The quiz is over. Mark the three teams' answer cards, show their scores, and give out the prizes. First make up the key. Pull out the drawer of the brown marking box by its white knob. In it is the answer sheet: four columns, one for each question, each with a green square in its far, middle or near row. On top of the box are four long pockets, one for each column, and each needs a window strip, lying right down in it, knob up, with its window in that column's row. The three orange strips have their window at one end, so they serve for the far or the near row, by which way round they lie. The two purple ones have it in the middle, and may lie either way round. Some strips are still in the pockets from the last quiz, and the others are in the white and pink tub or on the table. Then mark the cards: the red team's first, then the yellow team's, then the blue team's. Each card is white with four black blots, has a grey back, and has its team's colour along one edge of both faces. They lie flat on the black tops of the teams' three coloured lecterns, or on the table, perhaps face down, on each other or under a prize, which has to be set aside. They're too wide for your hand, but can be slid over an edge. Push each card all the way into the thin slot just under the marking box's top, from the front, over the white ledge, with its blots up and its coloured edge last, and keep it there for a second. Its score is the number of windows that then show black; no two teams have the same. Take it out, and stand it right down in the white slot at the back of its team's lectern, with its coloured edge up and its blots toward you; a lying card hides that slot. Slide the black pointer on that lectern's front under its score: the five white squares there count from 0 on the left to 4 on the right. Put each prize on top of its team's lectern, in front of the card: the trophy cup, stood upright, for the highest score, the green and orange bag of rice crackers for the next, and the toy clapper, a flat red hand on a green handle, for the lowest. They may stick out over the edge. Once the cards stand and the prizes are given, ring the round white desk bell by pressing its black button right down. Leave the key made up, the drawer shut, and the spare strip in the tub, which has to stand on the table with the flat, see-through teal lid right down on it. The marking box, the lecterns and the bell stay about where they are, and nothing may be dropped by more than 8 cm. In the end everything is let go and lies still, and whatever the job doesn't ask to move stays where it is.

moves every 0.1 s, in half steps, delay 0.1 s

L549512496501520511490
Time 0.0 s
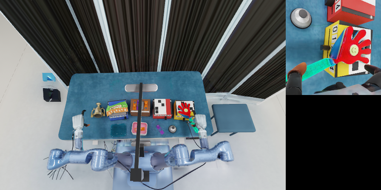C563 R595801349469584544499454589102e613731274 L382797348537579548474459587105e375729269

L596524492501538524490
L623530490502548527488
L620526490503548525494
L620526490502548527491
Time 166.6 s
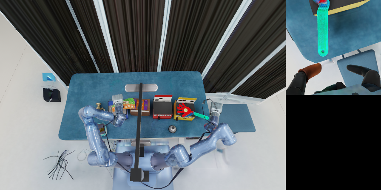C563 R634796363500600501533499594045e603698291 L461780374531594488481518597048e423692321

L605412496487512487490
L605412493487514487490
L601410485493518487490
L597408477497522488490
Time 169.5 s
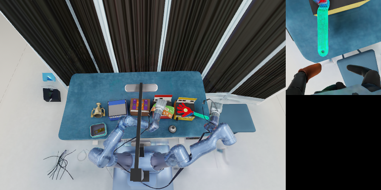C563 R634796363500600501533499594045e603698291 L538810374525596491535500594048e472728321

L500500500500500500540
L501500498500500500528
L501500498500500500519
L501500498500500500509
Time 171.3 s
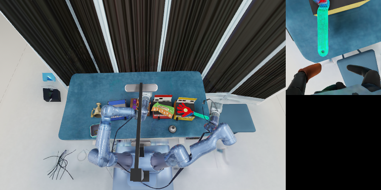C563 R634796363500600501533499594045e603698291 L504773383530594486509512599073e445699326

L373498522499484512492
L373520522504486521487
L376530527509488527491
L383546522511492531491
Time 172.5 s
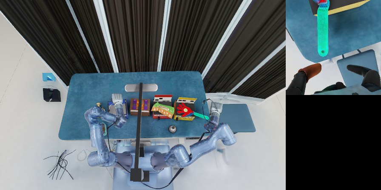C563 R634796363500600501533499594045e603698291 L438807381501600500486500599040e423716328

L483520486
hold
hold
hold
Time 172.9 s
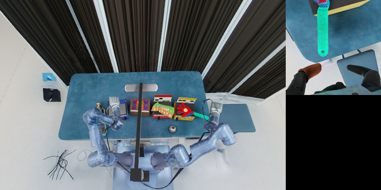C563 R634796363500600501533499594045e603698291 L437808381500600500486500599040e421720328

L501524498
L501546498
L498546496
L498532496
L497518500
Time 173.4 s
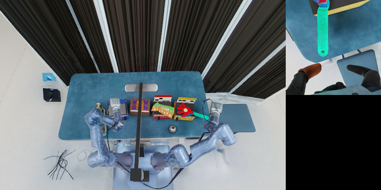C563 R634796363500600501533499594046e603698291 L437815381501600500486500599040e422725328

L497514500
L498508499
L498508496
L498508496
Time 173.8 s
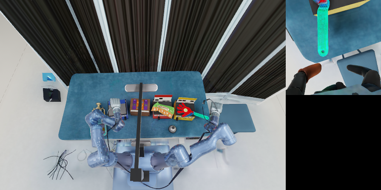C563 R634796363500600501533499594046e603698291 L437815381500600501486499599039e422727328

L498508496
L498508496
L498508493
L498508493
L498508493
L498508493
L498508493
L498508493
L498508493
L498508493
L500508477
L503508461
L506510451
L506510451
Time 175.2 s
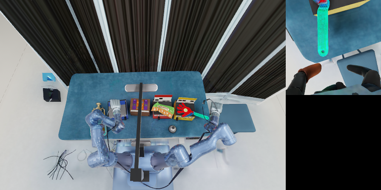C563 R634796363500600501533499594046e603698291 L438815375501600502486498599039e422728328

L506510451
L507510449
L504508465
L501510483
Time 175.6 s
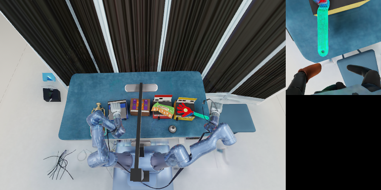C563 R634796363500600501533499594046e603698291 L439815369500600502486498599039e423730328

L499508492
L499508492
L499508492
L499508492
L499508492
L499508492
L498508493
L498508493
L498508493
L498508493
L498508493
R452510480494512501500 L492478491499502502500
R403518459489524504500 L486448492499504502500
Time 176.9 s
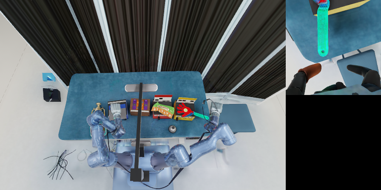C563 R631796361502600499535501593046e602698293 L439815367501600500487500599039e420728327

R378522455488530509496 L438436494510516500500
R386518454488532506500 L398440496518526499500
R384520454487532507500 L367456481516528502500
R381520457488530509500 L372454485520530501500
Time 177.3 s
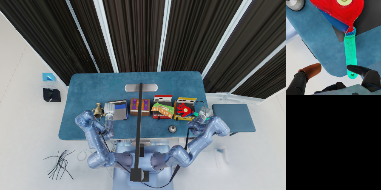C563 R606801351494599490555512583046e594699305 L424805365503600508503492600039e406718320

R379522460489528511500 L368456483519530502500
R376524463488528516500 L367456484520530503500
R375526468491528521500 L366456486521532506500
R376526470491528524500 L364456485521532506500
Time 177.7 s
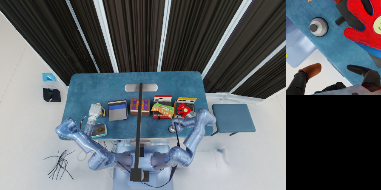C563 R578807343477596486570526566046e582706320 L396796361511597521525477594039e389711305

R376526473492528527495 L415472491512518507500
R374526479493530528495 L468488498505506509500
R372528481494530531500 L505494504
R371530482494528533500 L502494504
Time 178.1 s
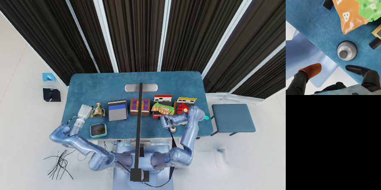C563 R555811340458590489575542551042e574712326 L388794360508597523530475592039e385711300

R373530484496528535500 L502494504
R372528485497528536500 L502494504
R370526487496528538500 L502492504
R369526491495526539500 L502494504
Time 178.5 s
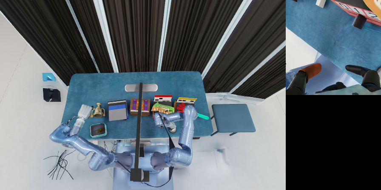C563 R530817338435576499571562534042e568721330 L389794360509597524531475592039e385711300

R370522494493526541496 L500496503
R370520497492524539500
R371516502491522541500
R370512507492522542500
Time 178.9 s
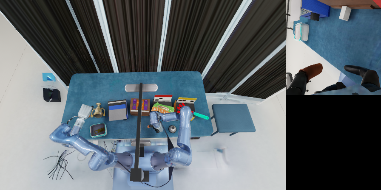C563 R503821337417554509555581519038e563731331 L389794360508597524531475592039e385711300

R371504515491518544500
R370496520490512545500
R374488530488510547500
R376484532487508546500
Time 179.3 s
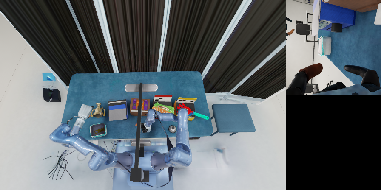C563 R477821342405527514528596509037e559741329 L389794360508597524531474592039e385711300

R376482537486508547495
R376482534486506547495
R425488520490506528500
R475496503495504509500
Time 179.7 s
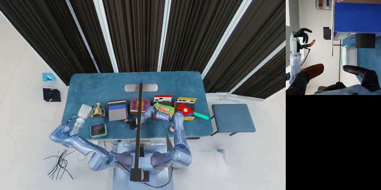C563 R455818349402500517500600501032e554751327 L389793360508597524531474592039e385711300

hold
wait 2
R496500518
R494500536
R491498544
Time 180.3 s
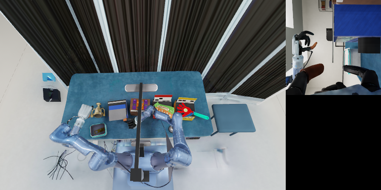C563 R455818353402500518500600501032e551751327 L389793360508597524531474592039e385711300

R489498540
R492498519497502500471
R496498502497502500471
R498500496
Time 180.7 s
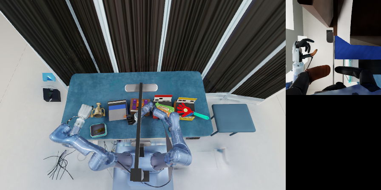C563 R454818358402500519500600500000e547751327 L389793360508597524531474592039e385711300

hold
hold
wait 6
R503476492 L530498491522518517500
R506452487503500500500 L560496482544534535500
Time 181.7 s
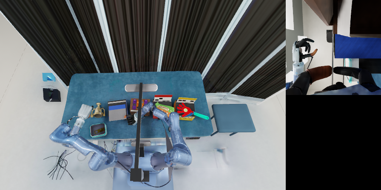C563 R454816357402500518500600499000e550749328 L390792361502595531538471588039e385715300

R536428516518502506500 L580504469550540534500
R565420544528506512500 L579502471548538536500
R583416563533512516500 L578502472548538536500
R581414559533510516500 L576502471548540536500
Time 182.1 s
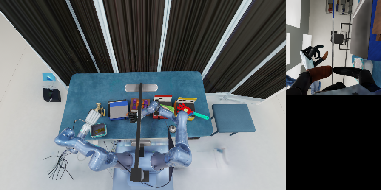C563 R463800361403490521493599514000e564745327 L405791356490576565570460559039e384732298

R577412564537512511500 L575504470549542538500e503566474
R576410565539516508500 L576504471549542538500e504554475
R568408566543520501500 L571504475547538540500
R564408571543526493500 L574502474549538538500
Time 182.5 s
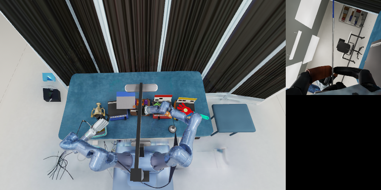C563 R478783374406479528491591540000e579739324 L420791350494544590593470521039e386743296

R555404572549528483500 L575500475549542538500
R551406574551534474500 L575500475549542541500
R539404574553536468500 L574500474549540541500e511492524
R531406573554540464500 L574502474546540542500e508476529
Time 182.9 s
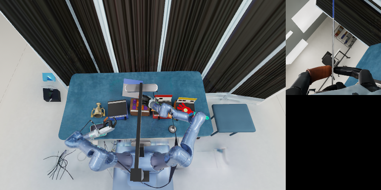C563 R490762391413482547523569569000e575729326 L437790344517505598598503483039e391745302

R525408568555536459500 L570500479549540544500
R518410560555530457500 L572498480549540544500
R512412553556520455500 L571500477548540543496
R505416545556512452500 L570500476548540543500
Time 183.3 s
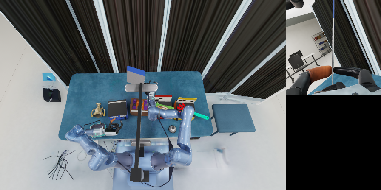C563 R493747402419487557550533580000e562722331 L450789341543481588586537466038e393738309

R500422533552498450500 L541500487526522525500
R494426523551486448500 L510502497504506508500
R490438513547476448500 L498504499
R488450503543470445500
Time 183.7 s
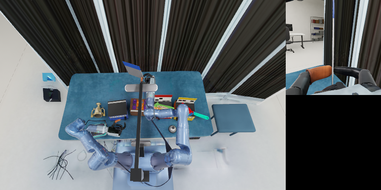C563 R492731407411502545544478587000e561716331 L455789339554476581578551463036e396730314

R485476490539464447500
R484498482538460449500
R480534467534454450500
R479554458530450452500
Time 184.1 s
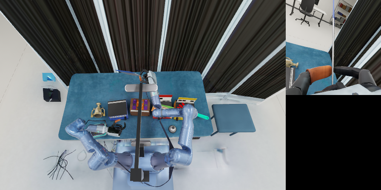C563 R488732402405525520504446584000e570713328 L455789339554476581578550463035e396730314

R480586448526448454500
R477602441522446456500
R478618437515448461500
R478618437514452466500
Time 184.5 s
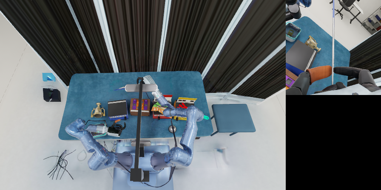C563 R484751391413548491460439568000e574718327 L455789339554476581578550463035e396730314

R478622437514452466500
R478618437513452467500
R477614436513452467500
R477614436512452469500
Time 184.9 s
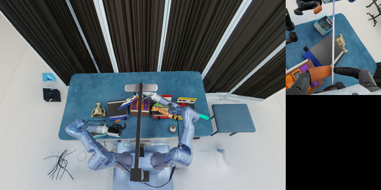C563 R480771380429565472431445548000e569725329 L455789339554477581578550463035e396730314

R485570460508470481500e469538506
R495526483503490492500
hold
R503502502
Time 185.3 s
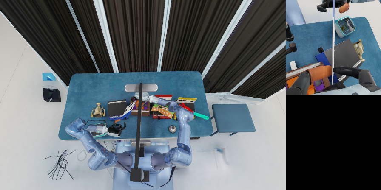C563 R478780375438571466422450536000e565730331 L455789339554477581578550463035e396730314

R503502502
R503502502
R503502502
R503502502
R505502504
R505502504
R503500502
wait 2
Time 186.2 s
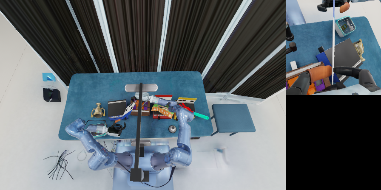C563 R478780375438571466422450537000e565730331 L455789339554477581578550463035e397730314

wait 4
L506496515500500503500
L512494533499502504500
L516492541
L519494540
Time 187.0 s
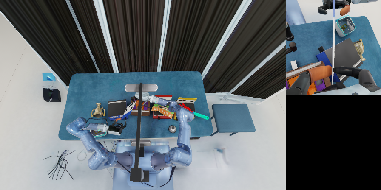C563 R478780375439571466422450537000e565730331 L457789344555479581577552462035e398729316

L520498536
L520498536
L514496521503500500468
L507496508503500500468
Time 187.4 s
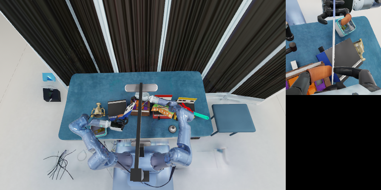C563 R478780375439571466422450537000e565730331 L460789350555478581577552462008e401730318

L500498500502500501495
hold
hold
hold
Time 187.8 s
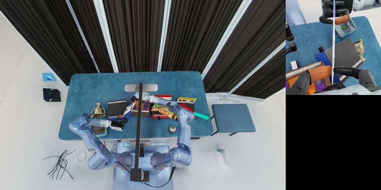C563 R478780375439571466422450537000e565730331 L460788350555478581577552462000e401730318

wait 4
R500502500500500500530
R500502500500500500530
R500500500500500500520
R498500499500500500505
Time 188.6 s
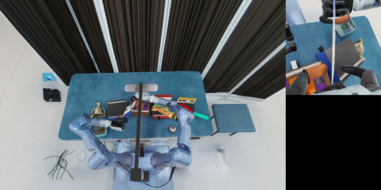C563 R478780375439571466422450537023e565730331 L460788350555478580576552462000e401729318

hold
hold
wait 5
R513498526
R527496549
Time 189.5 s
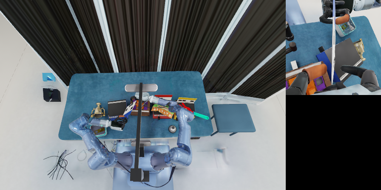C563 R479779378438571466422450538023e566730330 L460788350555478581576552462000e401729318

R560508527504508498500
R585522493505516497500
R609526474502526497500
R615526464504532495500
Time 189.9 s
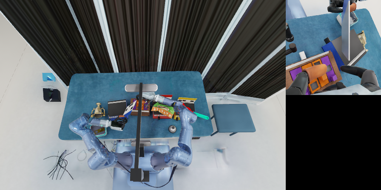C563 R495783379437574476425450543023e574730327 L460788350555478581576552462000e401728318

R617532458502534494500 L542478518494486498500
R618532463505534494500 L584456536488470496500
R617536468506536489500 L605440545488464496500
R618540471507538488500 L602444542488464499500
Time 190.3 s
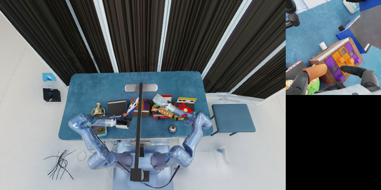C563 R518790371439579496434452557023e592726316 L474781356540482590583548472000e404720320

R615542461505540484500 L608460534491466505500
R609542449503540480500 L614478526493468512500
R600538434500540477500 L612520507504488531500
R597538426500540477500 L607552490513506548500
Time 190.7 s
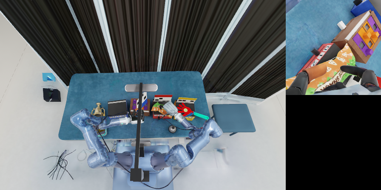C563 R540798361454588515444458572023e603726302 L496776362524484596582557489000e413709323

R595540422498540473500 L580568479517522559500
R594542424498538470500 L561566472517530559500e590458512
R592544425495536471500 L503570461520526562500e583454502
R591548424494536469500 L457578448517516559500
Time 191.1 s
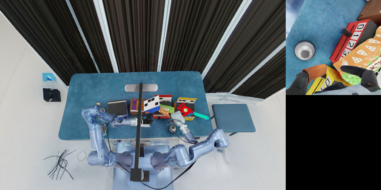C563 R559807346481595524456470585023e610729289 L508789356547484587549587489000e431703327

R552528454495522483500 L423580436509508553500
R515510484498508499500 L416570439509504543500
L410566439509502540500
L410568437509502540500
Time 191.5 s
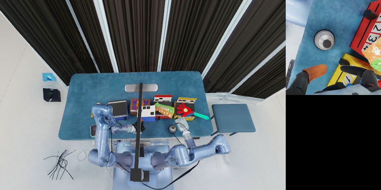C563 R566810340490597524462474589024e611732283 L489805343556496583513599496000e448702326

L433560459506502531500
L454556484504500521500
L480530499503500510500
L494512501
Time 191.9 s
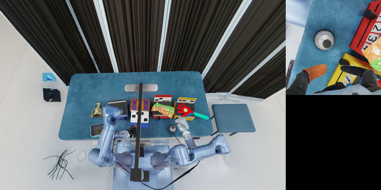C563 R566810340490597524462474589024e611732283 L481814339556501583501600498000e456708327

L500500503
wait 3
L497508510
L497516520501500498500
L496518525500502497500
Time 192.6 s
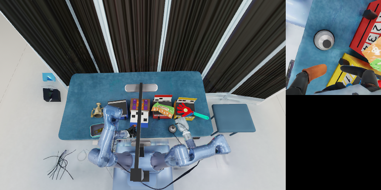C563 R566810340490597524462474589024e611732283 L481815341556500583501600499000e455709327

L495520522
L496512528
L499504530
L501500518
